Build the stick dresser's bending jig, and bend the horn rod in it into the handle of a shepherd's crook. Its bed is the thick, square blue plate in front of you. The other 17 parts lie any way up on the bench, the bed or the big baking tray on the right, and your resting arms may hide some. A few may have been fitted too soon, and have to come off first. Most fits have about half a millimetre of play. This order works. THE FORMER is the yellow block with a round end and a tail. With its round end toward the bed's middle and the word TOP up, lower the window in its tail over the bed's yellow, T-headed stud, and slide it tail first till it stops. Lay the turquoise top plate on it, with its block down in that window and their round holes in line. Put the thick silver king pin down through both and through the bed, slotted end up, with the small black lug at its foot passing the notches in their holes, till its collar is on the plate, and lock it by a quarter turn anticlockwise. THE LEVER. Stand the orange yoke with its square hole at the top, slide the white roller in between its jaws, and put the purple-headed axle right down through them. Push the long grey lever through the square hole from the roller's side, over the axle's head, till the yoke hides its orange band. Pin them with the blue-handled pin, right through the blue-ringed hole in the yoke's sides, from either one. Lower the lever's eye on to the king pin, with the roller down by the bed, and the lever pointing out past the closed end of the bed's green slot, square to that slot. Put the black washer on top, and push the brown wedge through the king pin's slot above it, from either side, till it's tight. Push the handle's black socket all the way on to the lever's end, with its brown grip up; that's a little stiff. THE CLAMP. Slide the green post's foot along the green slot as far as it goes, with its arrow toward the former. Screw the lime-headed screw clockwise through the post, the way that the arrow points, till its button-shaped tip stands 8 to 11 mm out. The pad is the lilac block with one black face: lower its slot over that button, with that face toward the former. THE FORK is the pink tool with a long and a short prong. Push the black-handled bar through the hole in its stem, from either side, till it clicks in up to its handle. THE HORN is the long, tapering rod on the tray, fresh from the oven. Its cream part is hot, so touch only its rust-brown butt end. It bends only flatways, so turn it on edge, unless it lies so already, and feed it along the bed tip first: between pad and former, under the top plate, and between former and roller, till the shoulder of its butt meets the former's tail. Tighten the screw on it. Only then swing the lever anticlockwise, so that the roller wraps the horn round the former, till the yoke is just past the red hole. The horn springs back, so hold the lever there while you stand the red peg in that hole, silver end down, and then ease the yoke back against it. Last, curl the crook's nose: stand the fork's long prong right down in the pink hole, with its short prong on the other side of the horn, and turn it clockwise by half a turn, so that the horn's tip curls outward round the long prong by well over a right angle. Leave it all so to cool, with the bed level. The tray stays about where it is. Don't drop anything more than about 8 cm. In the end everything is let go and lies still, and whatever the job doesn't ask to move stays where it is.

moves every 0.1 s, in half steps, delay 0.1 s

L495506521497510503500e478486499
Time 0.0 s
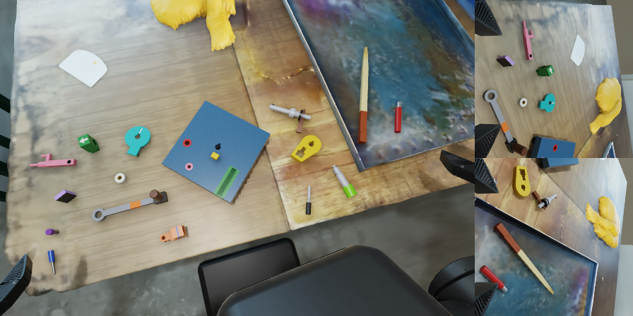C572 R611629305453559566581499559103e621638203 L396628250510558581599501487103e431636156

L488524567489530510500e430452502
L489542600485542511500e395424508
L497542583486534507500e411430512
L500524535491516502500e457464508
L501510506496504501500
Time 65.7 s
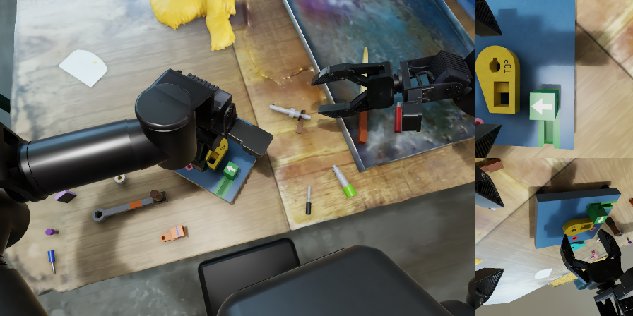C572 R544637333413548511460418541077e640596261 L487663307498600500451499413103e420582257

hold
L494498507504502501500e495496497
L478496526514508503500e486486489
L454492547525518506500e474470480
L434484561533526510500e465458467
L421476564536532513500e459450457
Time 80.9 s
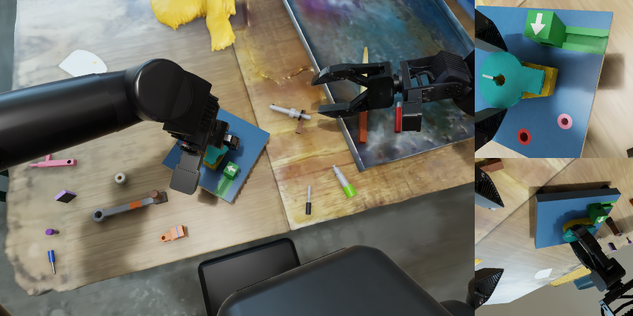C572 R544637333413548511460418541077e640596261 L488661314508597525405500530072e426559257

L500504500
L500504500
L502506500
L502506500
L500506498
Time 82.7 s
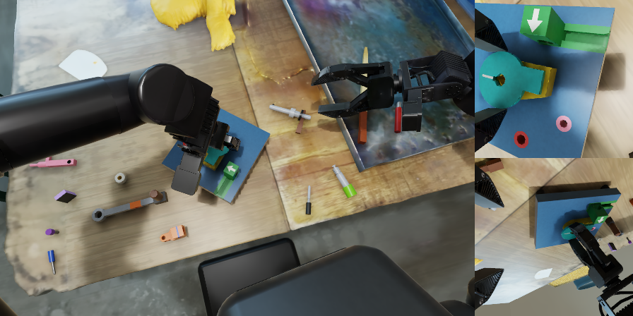C572 R544637333413548511460418541077e640596261 L488663314508596525405500530084e427560257

L500500500500500500509
hold
hold
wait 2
L500492500
L500486500
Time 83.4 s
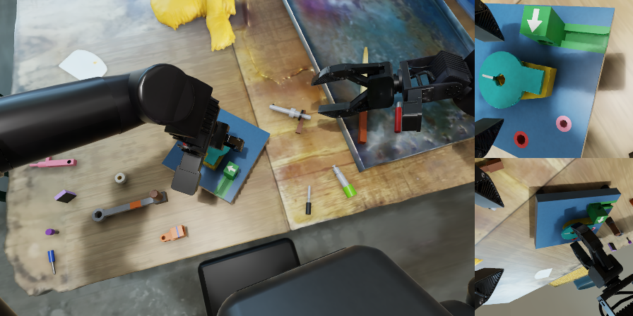C572 R544637333413548511460418541077e640596261 L488663314508597525405500530093e427560257

L500480502
L501478502
L501484504
L499492504
L500496502
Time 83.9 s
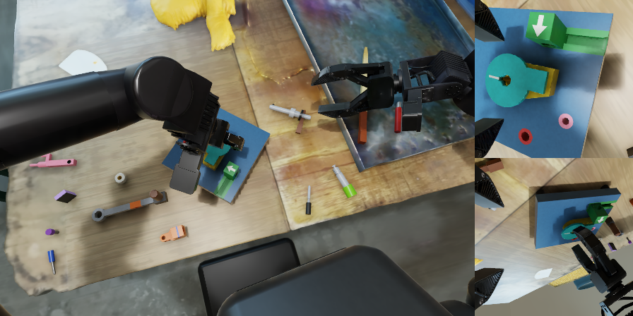C572 R544637333413548511460418541077e640596261 L488660314508597525405500530093e427559256

hold
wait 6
R500502498e500498498
R502508490498500500500e505492495
R507516479495502497500e509482490
R511522470491502496500e514472483
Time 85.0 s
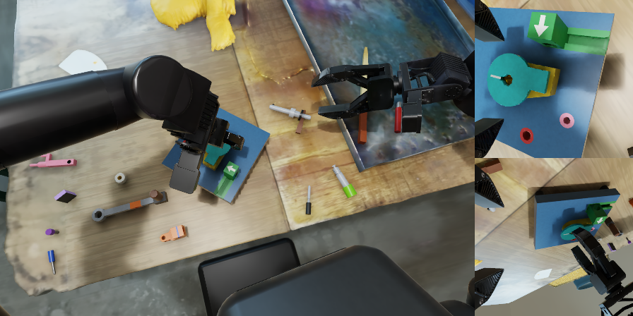C572 R544639331413548511460419542077e641594259 L488659314508596525405500530093e427558256

R515526460486504497500e516466477
R523532454484508498500e519462470
R531534448482512500500e522458460
R538538441479518501500e524456450
R545538439477522503500e524454442
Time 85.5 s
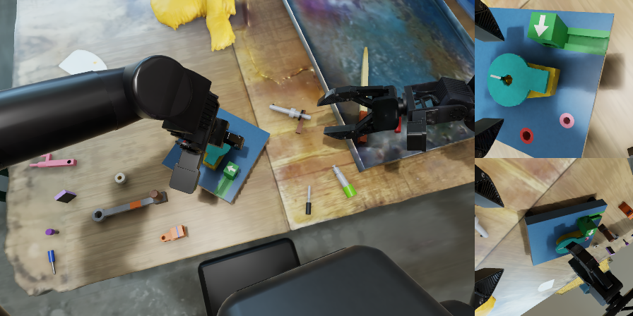C572 R550646320414550512465425557077e645585251 L488659314508596525405500530093e427558256

R548536433474526504500e522458433
R550532436475532509500e520464424
R547524439476538513500e515468417
R544518443476542515500e512472412
R537512445477544519500e506480411
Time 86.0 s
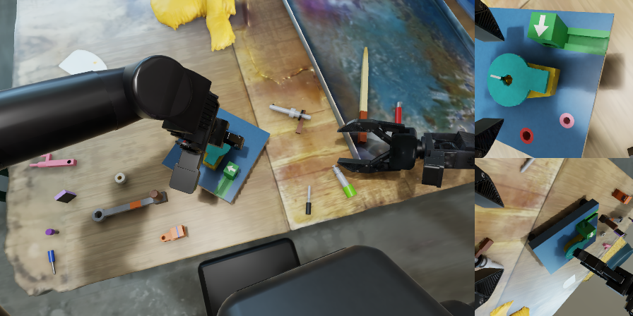C572 R562653305416546528492438578077e649576233 L488659314508596525405500530093e427558256

R532508450479546522500e502488410
R525506456480546522500e498494413
R519500463482544523500e494498419
R513496470485540521500e491502426
R509494478487534520500e490506436
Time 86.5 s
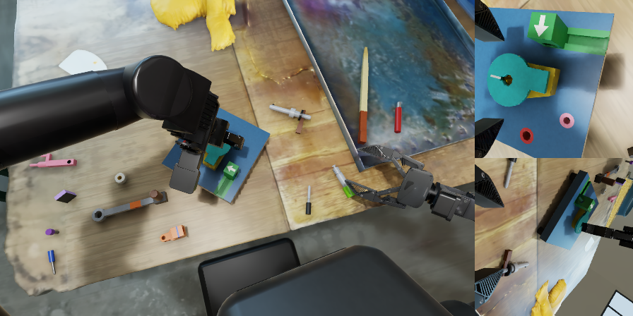C572 R569654296424537553534454582077e649574214 L488659314508596525405500530093e427558256

R504494484492528519500e489508448
R502496490495522513500e492508463
R501496494496514507500e495502476
R500498498497506503500e496500489
R500498500
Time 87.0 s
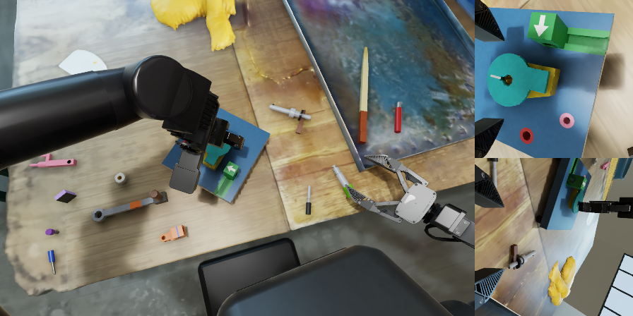C572 R569653293429533563551462577077e648575205 L488659314508596525405500530093e427558256

hold
hold
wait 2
R504502499500502502500e499504498
R513510497499510506500e496510489
R526520494495520511500e495520476
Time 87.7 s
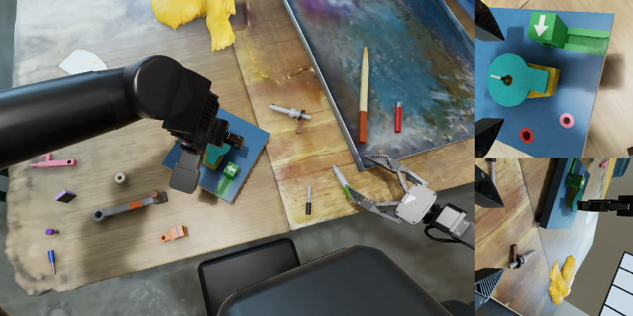C572 R570654293431532565554463576077e647577202 L488659314508596525405500530093e427558256

R534530487492526515500e490528465
R537538482492532519500e487538460
R535546475488534524500e483544457
R525550465488534526500e481550457
R517550463488534526500e479550460
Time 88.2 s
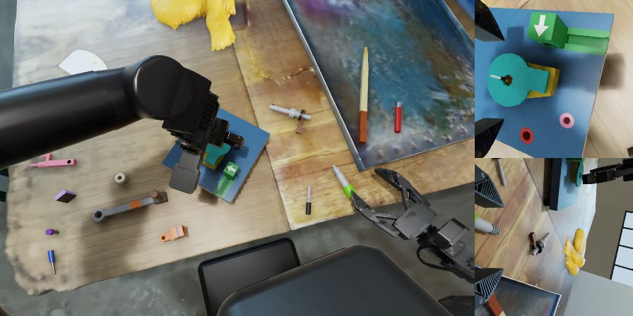C572 R579663288446527580578481560077e644585194 L488659314508596525405500530093e427558256

R503550462488530524500e478548464
R496544464489524522500e480544473
R490532471492518517500e484534480
R492520482493512511500e489520487
R494508492497504503500e495510495
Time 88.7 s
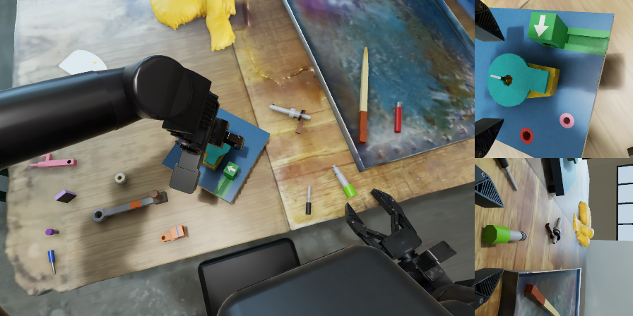C572 R578672280458526587590499544077e640594188 L488659314508596525405500530093e427558256

hold
hold
hold
hold
R496502507502500500475
R493504513500500500475
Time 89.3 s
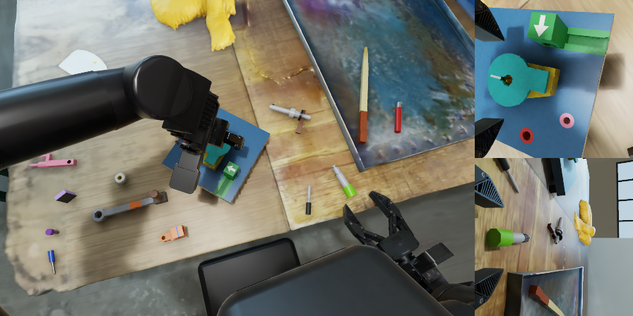C572 R578672281458526587590499544073e639595187 L488659314508596525405500530093e427558256

R496504509500500500480
R496502509500500500492
R496504509
R496504509
R494502509
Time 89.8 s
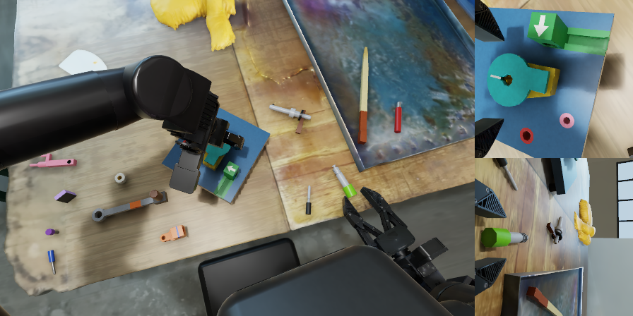C572 R577673283458526587590499544052e640597188 L488659314508596525405500530093e427558256

R493502511
R496502509
R496502507
R496502507
R496502507
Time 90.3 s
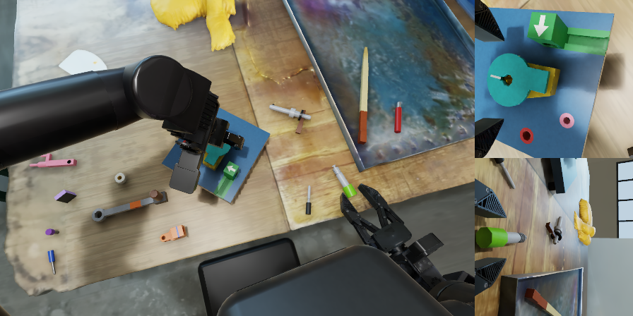C572 R576674285458526587590499544052e640598189 L488659314508596525405500530093e427558256

R497502505
R497502505
R497502505
R497502503
R500502502
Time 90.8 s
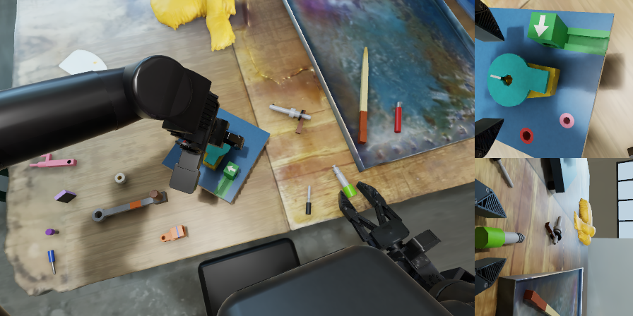C572 R575674287458526587590499544052e640599190 L488659314508596525405500530093e427558256

R499502504
R499504504
R497502503
R497502503
R499502504
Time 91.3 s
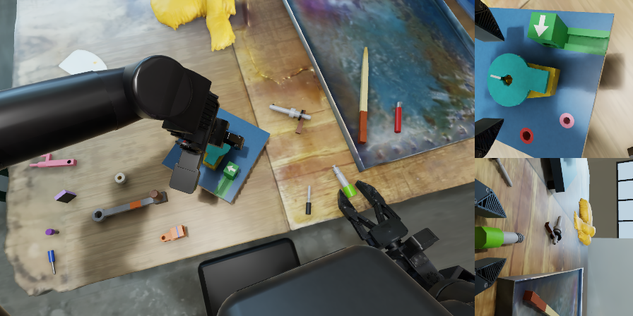C572 R574674287458526587590499544052e640600190 L488659314508596525405500530093e427558256

R499502506
R497504503
R497502503
hold
hold
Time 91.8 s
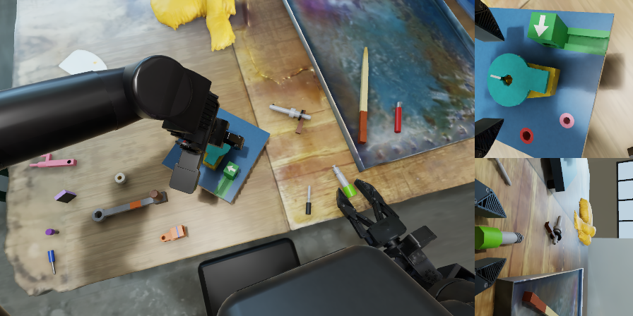C572 R574675288458526587590499544052e640600191 L488659314508596525405500530093e427558256

hold
hold
R500502500498500500460
R500502500498500500460
R500500500500500500460
R502500499500500500475
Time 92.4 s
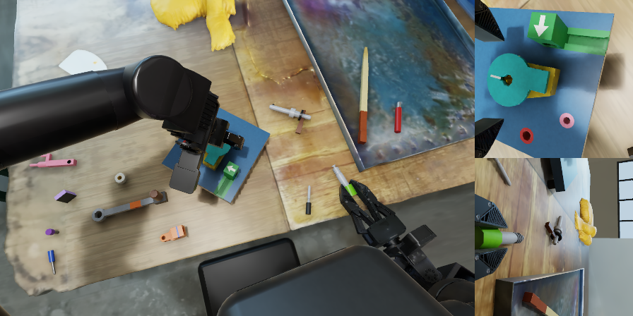C572 R574675289458527587590499544026e640600191 L488659314508596525405500530093e427558256

R502500499500500500475
R500502498500500500475
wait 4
R500492500
R500484500
R500456502
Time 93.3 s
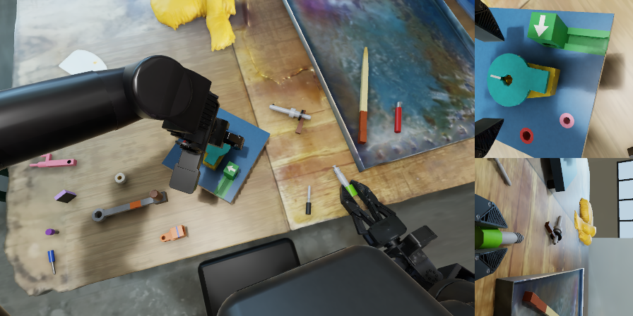C572 R574673288458526587590499544026e641597191 L488659314508596525405500530093e427558256

R500434502
R500424500
R500426498
R500456498
R500486498
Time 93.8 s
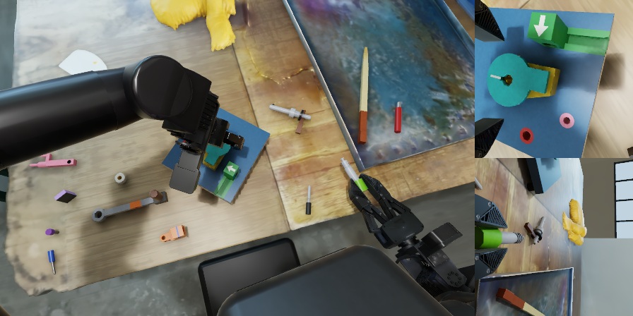C572 R574658288458526587590499544026e642586191 L488659314508596525405500530093e427558256

hold
hold
hold
L485498501498494500500e491498494
L444490503495480497500e472492477
L390478505492460492500e445484452
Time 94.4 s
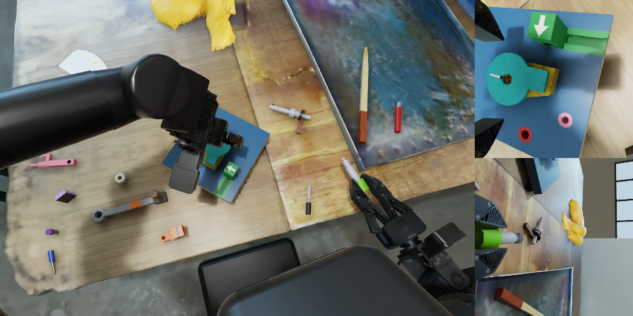C572 R574658288458526587590499544026e642585190 L485659313508597523403502525093e423558252

L347466503491442488500e425480425
L327456493489430479500e412482403
L326450482489424469500e408492384
L338446472491420459500e411506370
L362448466493422449500e421522364
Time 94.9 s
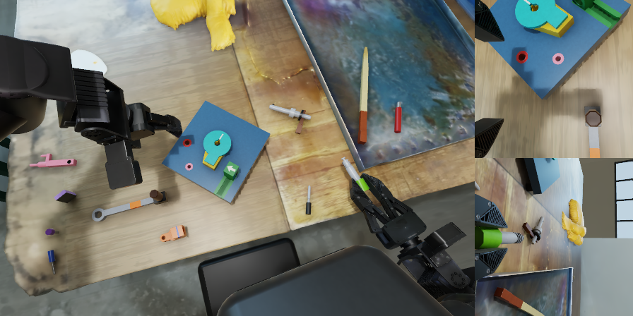C572 R574658288458526587590499544026e642585190 L447648309519596519410525465093e405557231

L387452465497428444500e434536370
L410458473501436445500e450548381
L435466479501448451500e465550404
L456476486503462460500e478544429
L473486492504478476500e488530456
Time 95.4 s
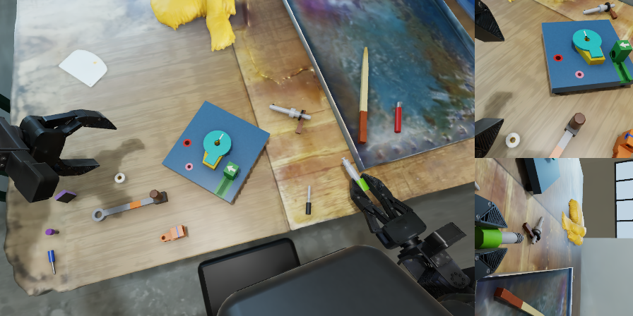C572 R574658288458526587590499544026e642585190 L428639303547581534456555429093e393565206

L488494497502492490500e496512483
L498496500
hold
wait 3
R491494504502496499490e500502502
R461482516512484494490e501520502
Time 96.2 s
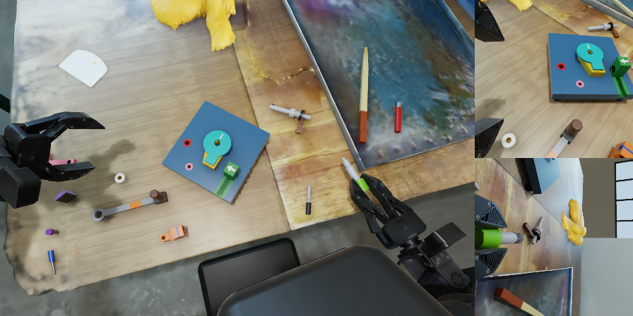C572 R574658289458527587590499544026e642587191 L426638302549579537461558428093e392568202

R423462529525468489490e501544506
R402444543539458484490e499566512
R393434553547454476490e495580519
R396432560553456467490e493590531
R410430569559462460490e490592541
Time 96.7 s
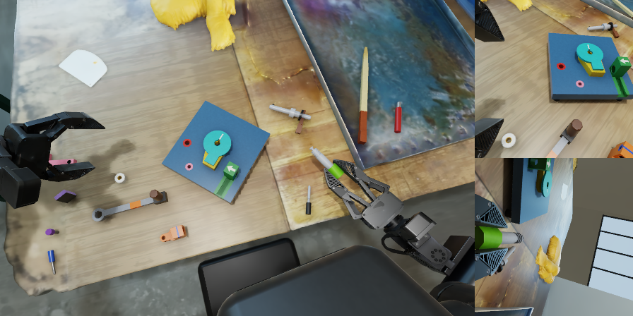C572 R550647297432513572565465568026e641600195 L426638302550579537461558428093e392568202

R432432581558470456490e488590551
R454428592556480455490e487582556
R474424595551490458490e486570558
R490426586543496465490e487554555
R500436570535500473490e490538545
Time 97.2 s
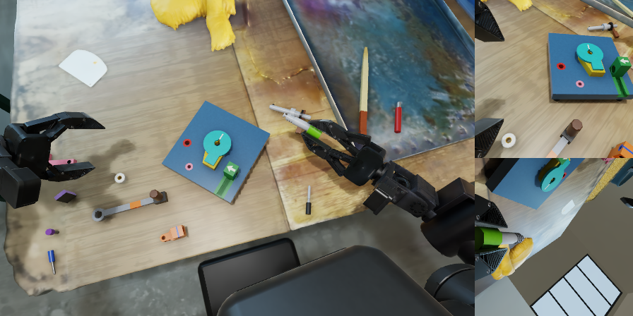C572 R539633317425513565530420551026e639617205 L426638302550579537461558428093e392568202

R504456546522502485490e493524529
R500478518510502494490e497510512
R499492504
hold
hold
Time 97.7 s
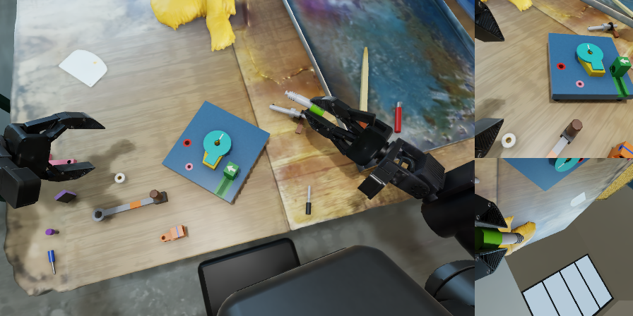C572 R540628323427512567525413543026e638621210 L426638302550579537461558428093e392568202

hold
R496504499e500502502
R489518495498500501490e500502502
R478540489e499504504
R467560482496502499490e499504506
R460574470494504499490e498504508
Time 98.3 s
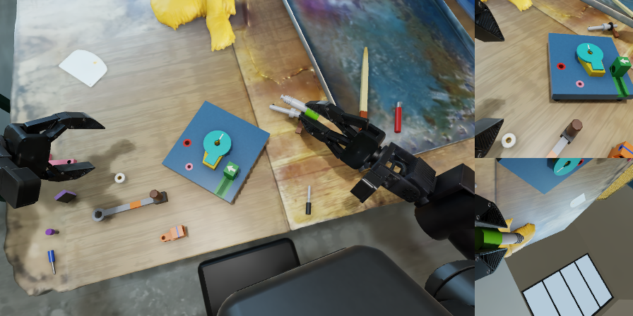C572 R536634321428512568526413543026e638622211 L426638302550579537461558428093e392568202

R449580455494502501490e498504508
R444582440494500501490e498504508
R445582430e499504506
R447578418497498497490e499502504
R451570411e501500504
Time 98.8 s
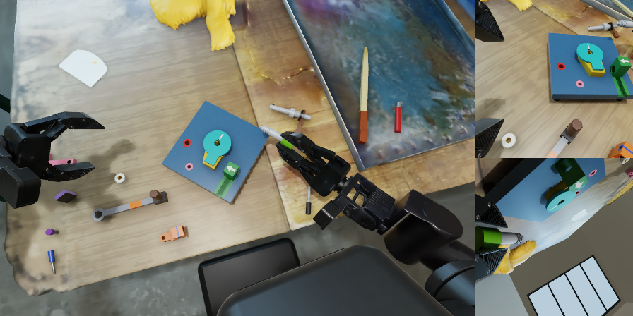C572 R524653308430514570526414543026e637623212 L426638302550579537461558428093e392568202

R456556406498496500490e501498502
R462542407500496500490e501498502
R471534413500496500490e501498502
R476524425500496500490e502498500
R483516443500496500490e502498500
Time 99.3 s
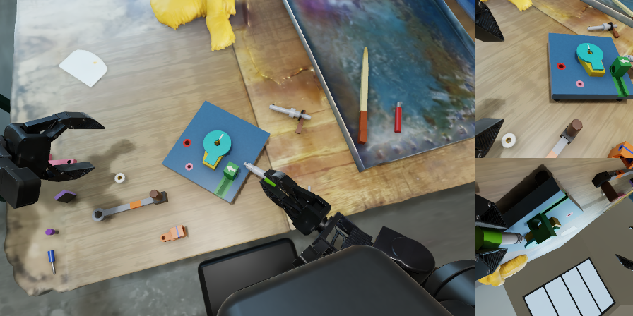C572 R516661287428512569525413542026e638622213 L426638302550579537461558428093e392568202

R490510463e501498502
R497506485e501498502
R499504496
hold
hold
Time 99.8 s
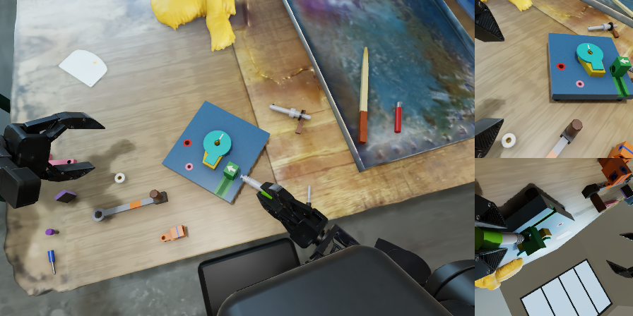C572 R515662282428512568525413543026e638622213 L426638302550579537461558428093e392568202

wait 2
R498502500
R496502501
R493502503
R493500503
R495500503
R495500503
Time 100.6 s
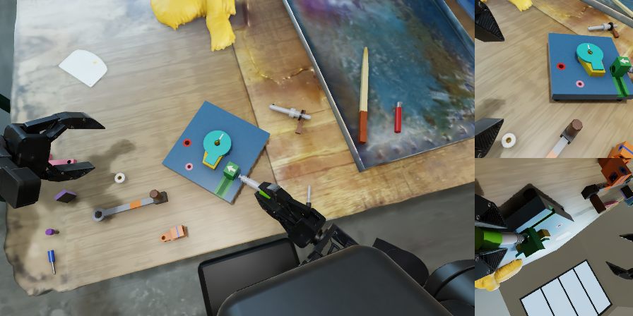C572 R514662283427512568525413543026e637624212 L426638302550579537461558428093e392568202

hold
R498500501
R496500501
R496500501
R495500503
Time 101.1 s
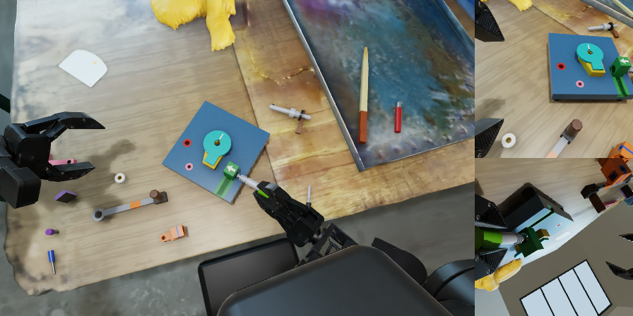C572 R513662283427512568525413543026e636625212 L426638302550579537461558428093e392568202

R495500503
R495500503
R496500501499500498490
hold
R498496501
